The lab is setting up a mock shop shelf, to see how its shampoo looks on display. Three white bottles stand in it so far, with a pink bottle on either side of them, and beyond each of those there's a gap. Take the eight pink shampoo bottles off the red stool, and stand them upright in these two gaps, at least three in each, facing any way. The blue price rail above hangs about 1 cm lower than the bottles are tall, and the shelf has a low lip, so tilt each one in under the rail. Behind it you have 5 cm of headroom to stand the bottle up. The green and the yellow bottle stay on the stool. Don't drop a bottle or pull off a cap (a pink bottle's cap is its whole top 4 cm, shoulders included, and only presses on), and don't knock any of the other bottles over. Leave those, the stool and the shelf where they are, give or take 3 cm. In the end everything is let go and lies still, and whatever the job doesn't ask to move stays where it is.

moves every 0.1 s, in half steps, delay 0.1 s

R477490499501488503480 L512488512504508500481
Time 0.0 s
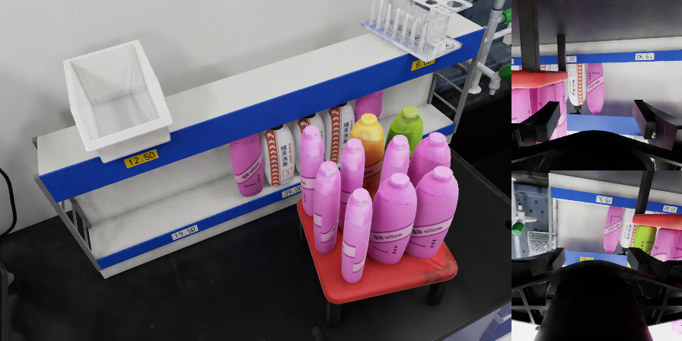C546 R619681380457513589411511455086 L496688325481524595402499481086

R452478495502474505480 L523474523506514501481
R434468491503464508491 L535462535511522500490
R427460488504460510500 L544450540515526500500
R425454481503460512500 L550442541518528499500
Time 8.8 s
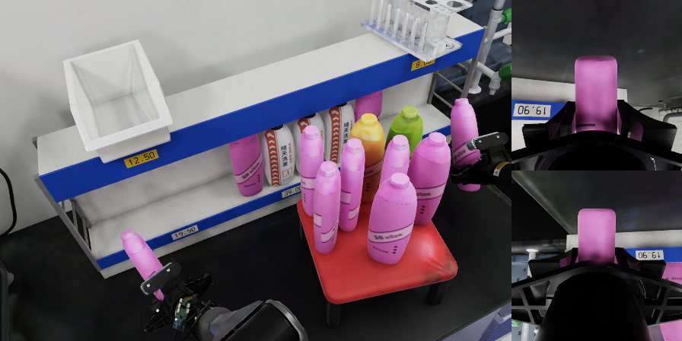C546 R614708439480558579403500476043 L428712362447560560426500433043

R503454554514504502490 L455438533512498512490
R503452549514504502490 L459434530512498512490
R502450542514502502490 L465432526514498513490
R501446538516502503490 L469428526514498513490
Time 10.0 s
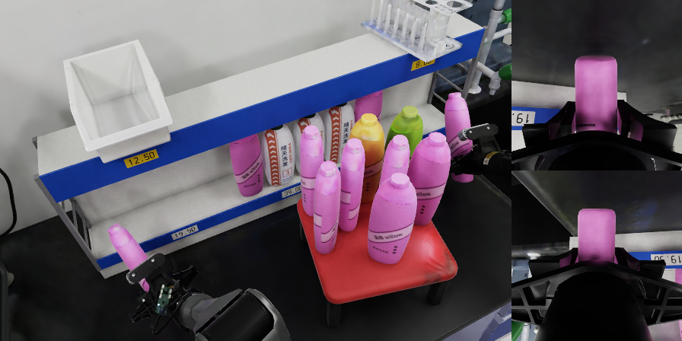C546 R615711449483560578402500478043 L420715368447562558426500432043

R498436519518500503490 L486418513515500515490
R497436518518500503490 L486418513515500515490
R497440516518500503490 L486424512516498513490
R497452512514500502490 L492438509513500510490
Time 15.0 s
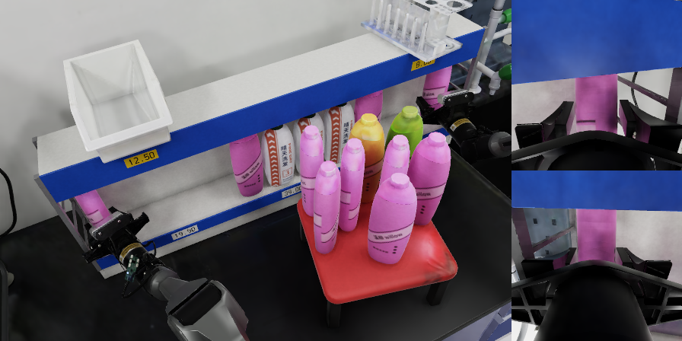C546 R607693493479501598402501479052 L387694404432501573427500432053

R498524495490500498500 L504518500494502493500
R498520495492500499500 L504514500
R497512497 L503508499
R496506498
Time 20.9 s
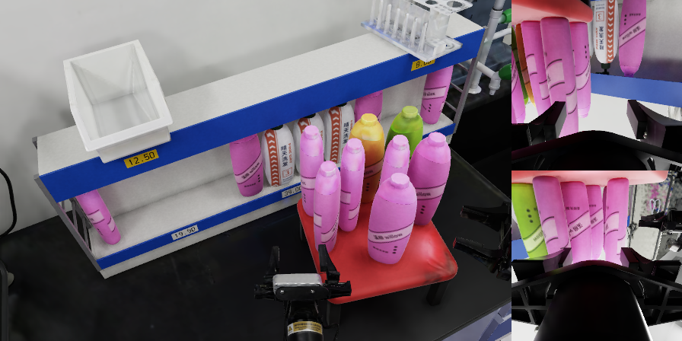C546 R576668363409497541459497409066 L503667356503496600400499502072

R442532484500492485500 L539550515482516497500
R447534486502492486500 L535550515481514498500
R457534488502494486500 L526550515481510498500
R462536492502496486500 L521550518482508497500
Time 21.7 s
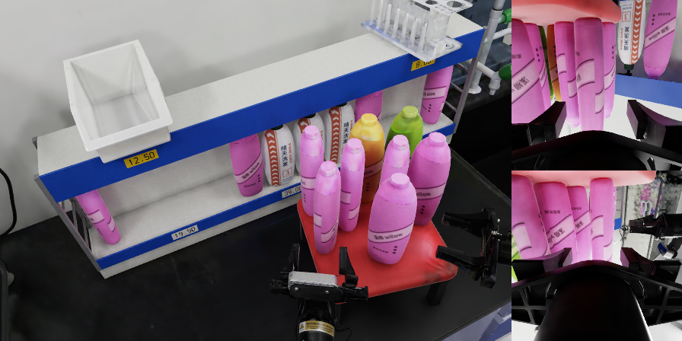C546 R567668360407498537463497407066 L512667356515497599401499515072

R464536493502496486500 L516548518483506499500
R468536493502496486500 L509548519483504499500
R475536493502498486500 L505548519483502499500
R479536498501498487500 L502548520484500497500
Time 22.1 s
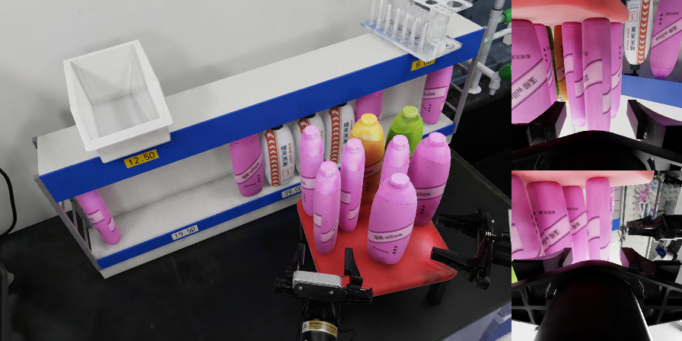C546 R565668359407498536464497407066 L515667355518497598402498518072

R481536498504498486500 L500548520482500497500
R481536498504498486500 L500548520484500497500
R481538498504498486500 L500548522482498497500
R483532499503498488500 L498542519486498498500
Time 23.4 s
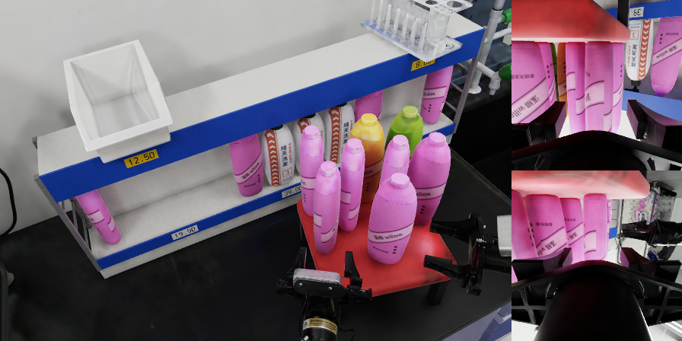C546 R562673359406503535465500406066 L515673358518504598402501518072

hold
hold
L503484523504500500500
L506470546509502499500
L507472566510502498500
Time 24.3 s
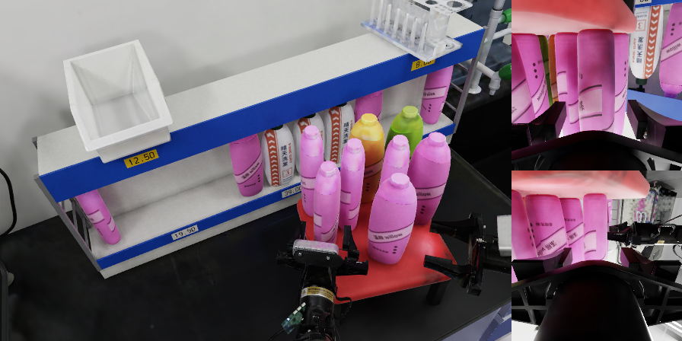C546 R562673359406503535465500406066 L517672373521502598402500521072

L510514537494502498500
L508506521498502499462
L506496507501500498462
L505492498503500499476
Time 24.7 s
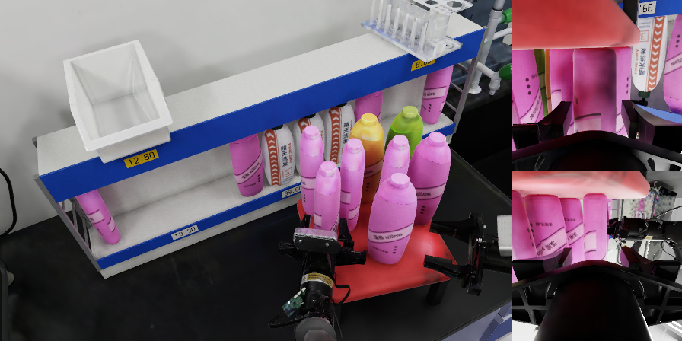C546 R562673359406503535465500406066 L518675378522505598402501522046

L504490495503500499489
L504490495503500499490
L502490496501500498490
L488476493503496499490
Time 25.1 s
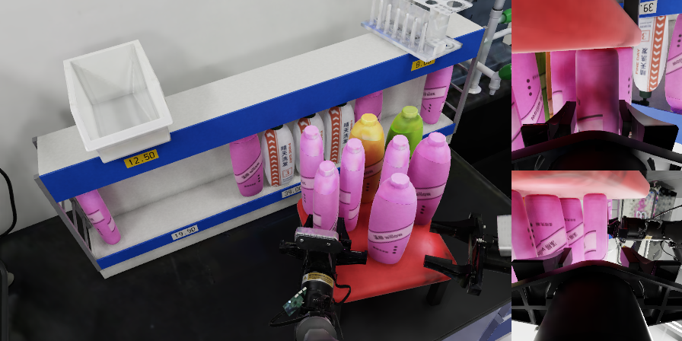C546 R562673359406503535465500406066 L518675378522505598402500522045

L475462487503492497490
L456464486503486497490
L442464484507482499490
L428470485510476498490
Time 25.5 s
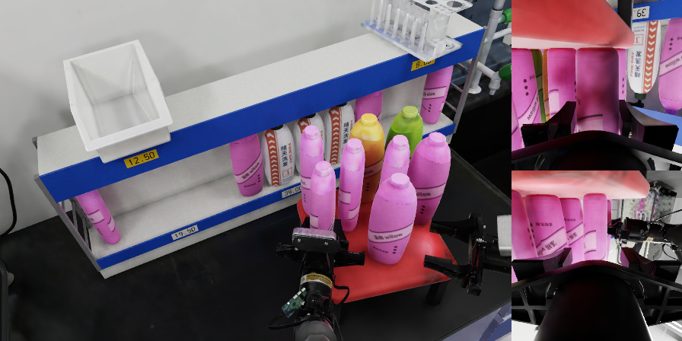C546 R562673359406503535465500406066 L515675377518509598402500518045

L421476486512474498490
L414482487512470498490
L410488486510468502490
L411488488510468502490
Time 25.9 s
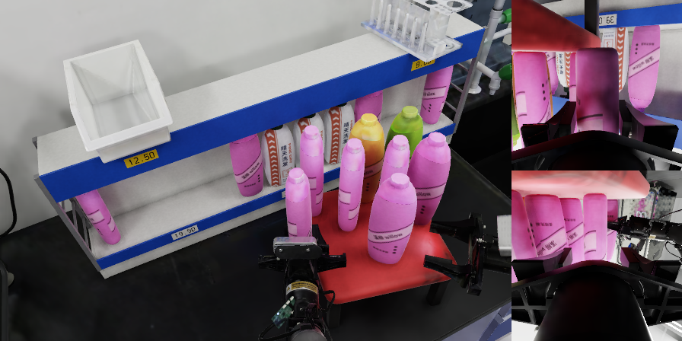C546 R562673359406503535465500406066 L501679374501512599400502501045

L414482492512470503490
L415480496510470502490
L416480497507472503490
L416484497503472503490
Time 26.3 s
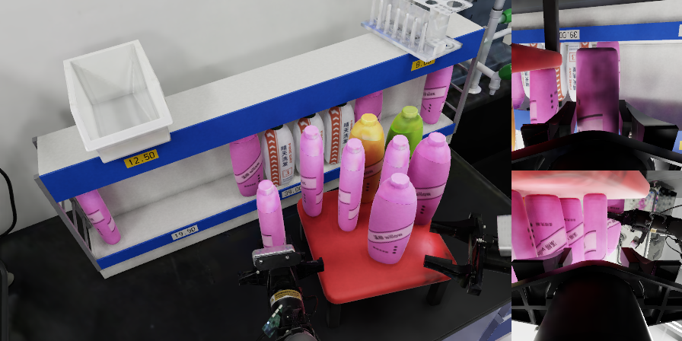C546 R562673359406503535465500406066 L490683372487516598401502486045

L416488499499474502490
L416488503497474501490
L417486506496476500490
L416486508496478500490
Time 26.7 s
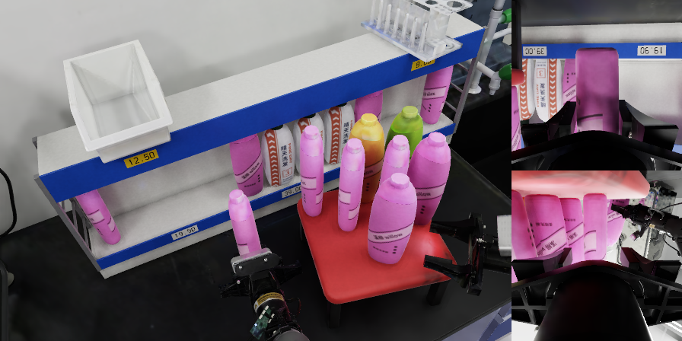C546 R562673359406503535465500406066 L477689370472527592404502471045

L416486508494480499490
L417488510494480499490
L417488510494482499490
L417488512494482499490
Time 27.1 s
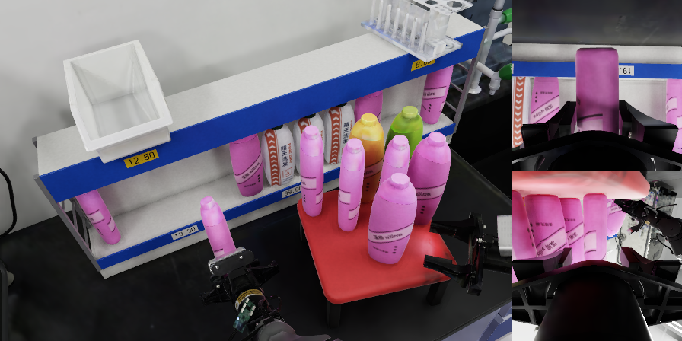C546 R562673359406503535465500406066 L464695369463540584409502459045

L415488511494482499490
L416486514495484502490
L413486515497484501490
L412482517499484502490
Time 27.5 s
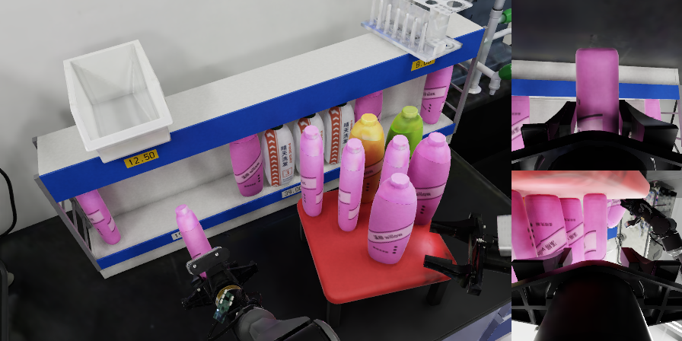C546 R562673359406503535465500406066 L453702369458552574413501450045

L416478519501486503490
L436466518504492506490
L443458521508494508490
L449454524511496511490
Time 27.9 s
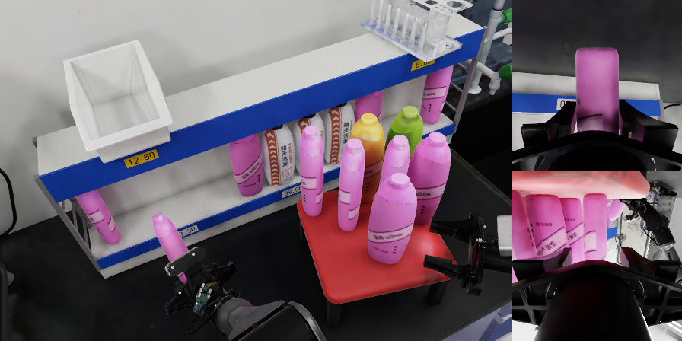C546 R562673359406503535465500406066 L442708369454559567418501443045

L450450524511496511490
L456448522512496512490
L461444520512498512490
L465440520512498512490
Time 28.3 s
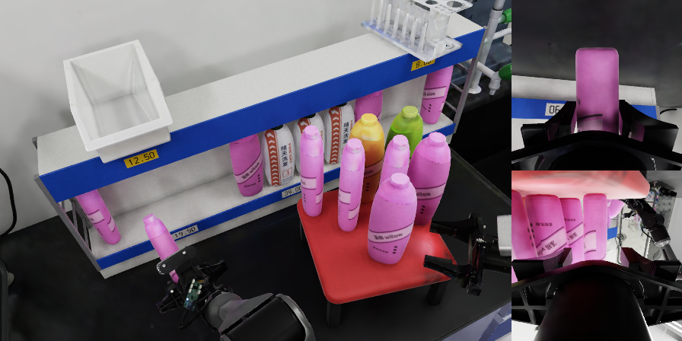C546 R562673359406503535465500406066 L437711371453561564419501441045

L466438523512500512490
L468436523514500513490
L469434526513500514490
L470434524513500514490
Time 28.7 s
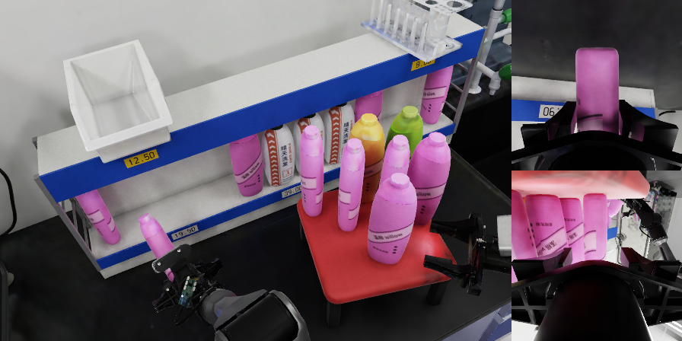C546 R562673359406503535465500406066 L434711373453562563420501440045

L474432519513500514490
L476432516514500513490
L479430513514500513490
L481430514516500513490
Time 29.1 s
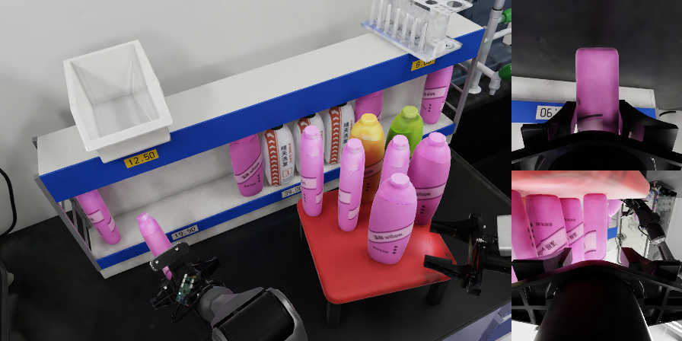C546 R562673359406503535465500406066 L433712374453562563420501440045

L481430514516500513490
L481430514515500515490
L484434513514500513490
L489446511512502512490
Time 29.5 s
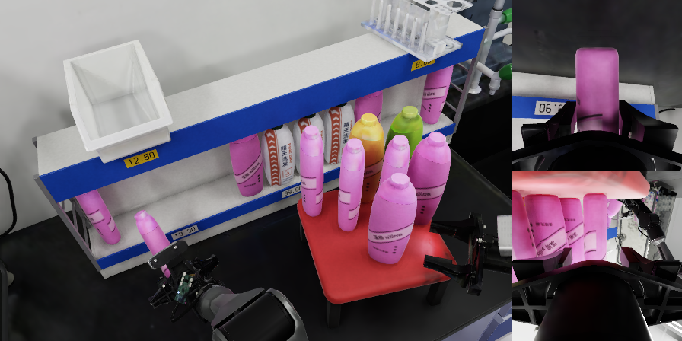C546 R562673359406503535465500406066 L432709375452560564420501439045

L493468506508502508490
L499488502
hold
hold
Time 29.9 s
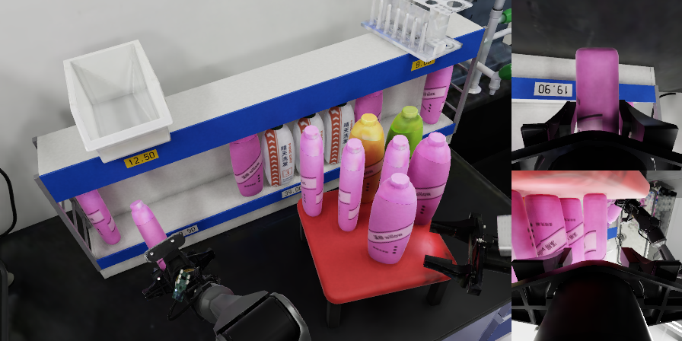C546 R562673359406503535465500406066 L431703376450554567420500441045

hold
R478486510502504505500
R457472519502506510500 L501504498
R438474528502508510500
R432484532499508506500
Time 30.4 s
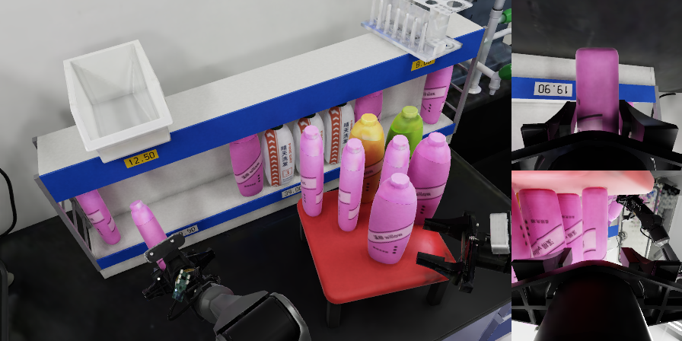C546 R558671360407501536464500407066 L431703376450554567420500440045

R435504529499508502500
R441514527499506497500
R454518522500506496500
R465516520497506497500
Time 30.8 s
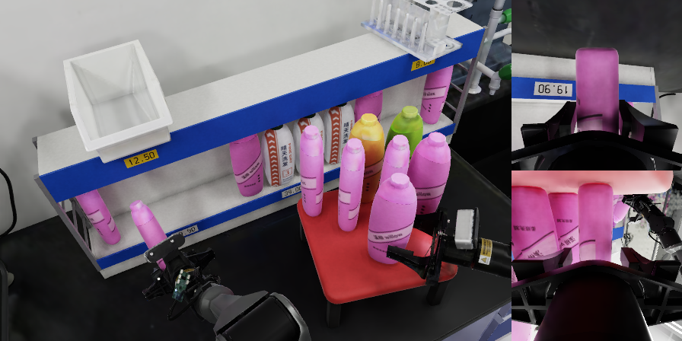C546 R547672365408502540460501408066 L431703376450554567420500440045

R482506512498502499467
R495496507499502502467
R501490503499502502481
R500490500501500503490
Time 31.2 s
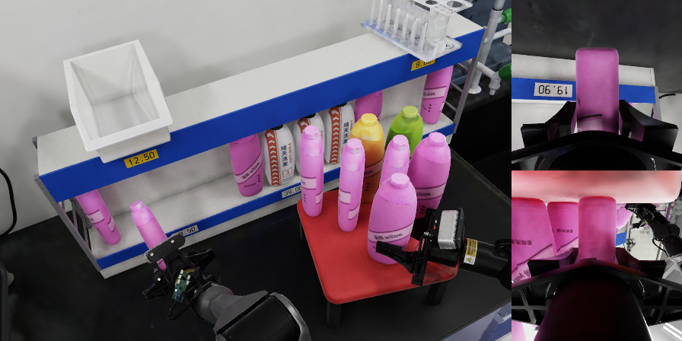C546 R543675367409504541459501409044 L431704376450555567420500440045

R500490500501500503491
R500488500501500503491
R513472495
R525456491500498504490
R540446487500496504490
R552438485503494508490
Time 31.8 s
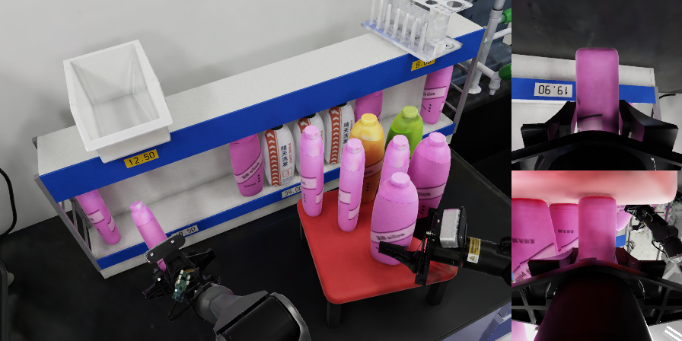C546 R545675366409508540459500409044 L431704376450555567420500440045

R566428487506494511490
R575422488507494514490
R576422489509494515490
R578428496509498515490 L499500502
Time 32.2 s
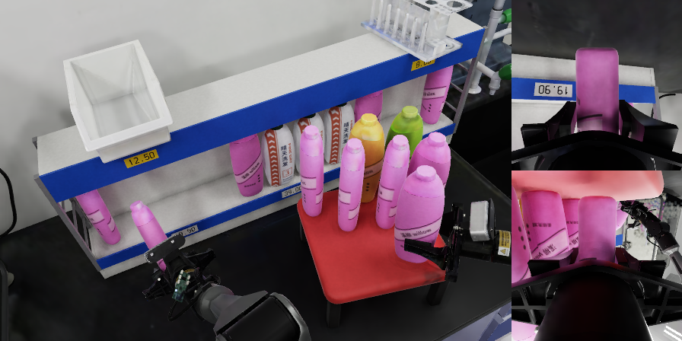C546 R556670364408511537462499407044 L431704376450555567420500440045

R581434504507502514490
R580438510505506513490
R553450508504504510490
R549456517503510508490 L485480520
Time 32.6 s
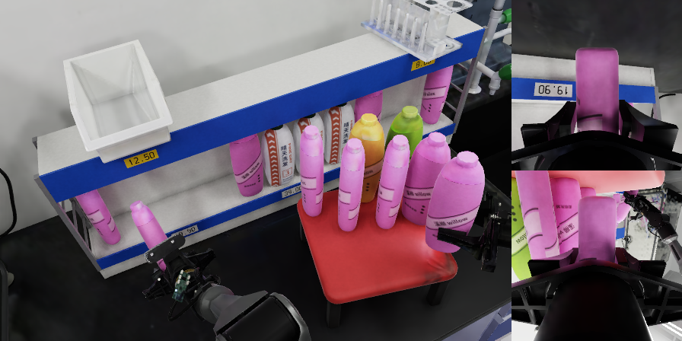C546 R571663365408509539461500408044 L431704376450555567420500440045

R556460526503516508490 L471460538501500503490
R544460523502514510490 L473464532
R543466531501516507490 L472454536503500503490
R546470539502522505490 L468450539503500503490
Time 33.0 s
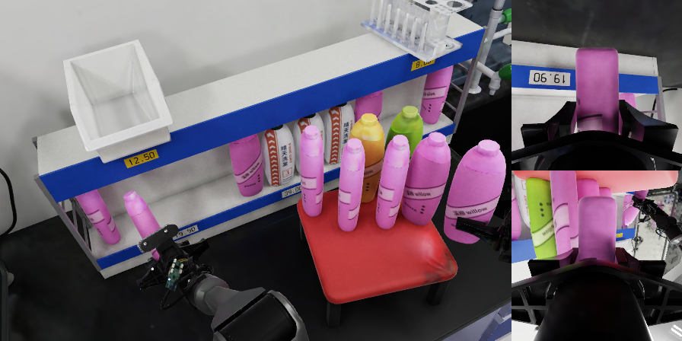C546 R579662368412510546454501411044 L427699380449553568420500440045

R535470535501518507490 L476460531
R534474543499520506490 L472462536
R536476552498524506490 L469464541
R540484565498530504490 L466460544
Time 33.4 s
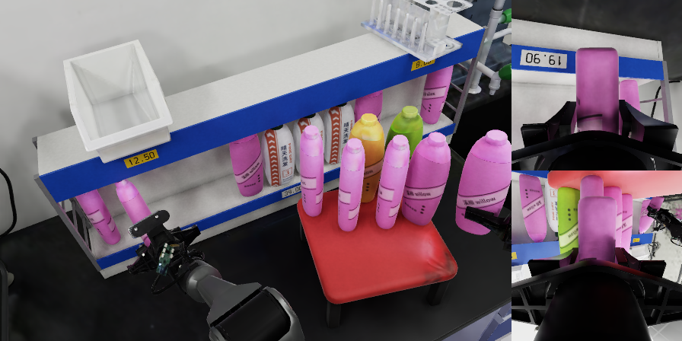C546 R587664376421515559440501420044 L422694388449552568420500440045

R540488569497532501490 L469454543498500499490
R530492572496528500490 L470446539
R525500574494528499490 L472440536502500501490
R520508576492524499490 L474442535508500508490
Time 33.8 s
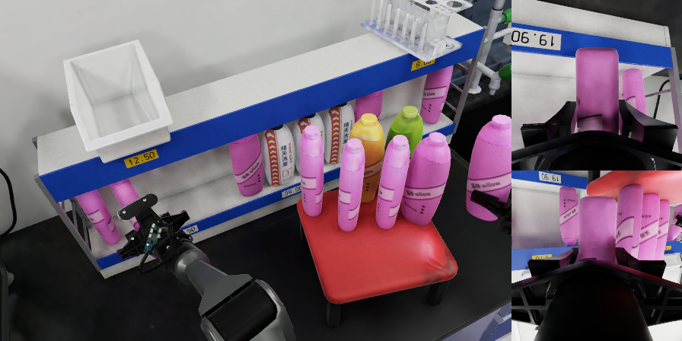C546 R595666386433520572427502432044 L417691394449554567420500439045

R515512576492522499490 L477444534513500510490
R509510576493520501490 L478450532522500516490
R507510575496518500490 L476452531527500523490
R506506577497518501490 L476448531532500527490
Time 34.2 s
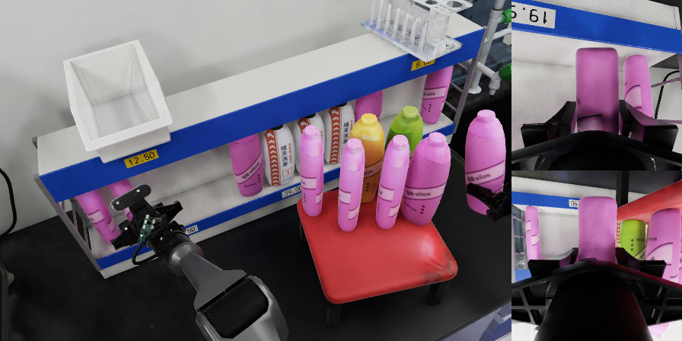C546 R600676397446533578418501443044 L413688399447549570421501439045

R507506579497518501490 L479446530535500530490
R507508581497518503490 L480446526538500529490
R506510583498516504490 L481446524539500530490
R504510582499516502490 L481452524538502529490
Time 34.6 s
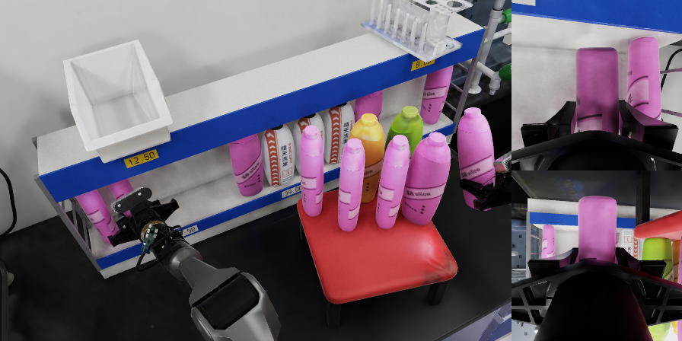C546 R602684407457543579413501452044 L408688405442531576421501439045

R504510582501514503490 L483458525538502529490
R506510583503514503490 L488476523528502525490
R505510585503514503490 L490486518524500521490
R505508585505514504490 L495486513517500516490
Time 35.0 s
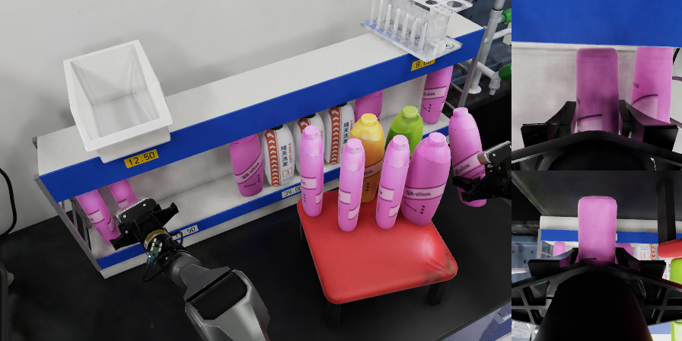C546 R604694418465552578409501458044 L406692409441515579420501440045

R504508587507514505490 L495492507513500510490
R504504588508512506490 L497500503507500505490
R502498586509512504490 L499508502
R500482567513508505490 L499508502
